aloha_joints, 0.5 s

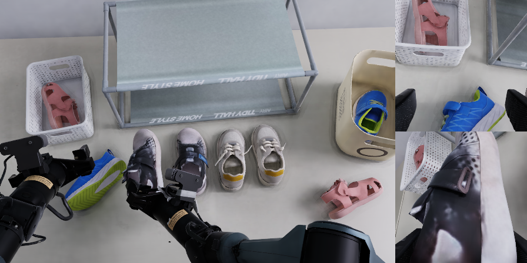R joints 76 116 -52 46 -35 37, 229 125 98, 63 60 -49, 4 -66 -75, 71. L joints -8 58 -23 17 11 -35, 280 290 160, 74 2 -68, 17 -97 16, 87. Camera 9 8 855, 43 0 -90, 0 -100 0
[-0.137, 1.005, -0.397, 0.305, 0.199, -0.612, 0.87, 1.332, 2.031, -0.906, 0.809, -0.618, 0.641, 0.71]

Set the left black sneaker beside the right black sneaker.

[-0.137, 1.005, -0.397, 0.305, 0.199, -0.612, 0.89, 1.341, 2.157, -0.920, 0.704, -0.757, 0.801, 0.30]
